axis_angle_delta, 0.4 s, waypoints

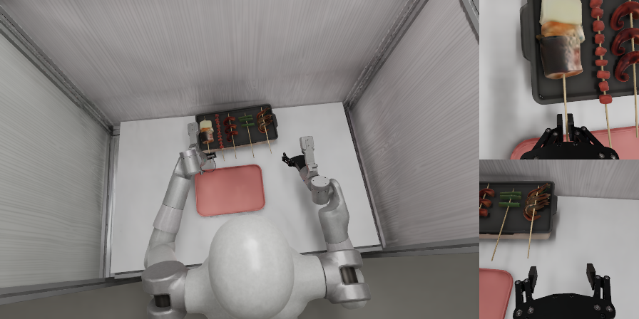R 452 -218 162, 77 13 -63, 16 -99 -1, 71. L 510 133 66, 41 -19 -89, 8 -97 24, 7. Camera 48 27 1289, 33 -2 -94, -8 -100 -1

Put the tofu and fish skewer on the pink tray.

left position: 0.0 0.1 0.6; rotation: 0.72 0.65 0.24 0.1; gripper: 0.0
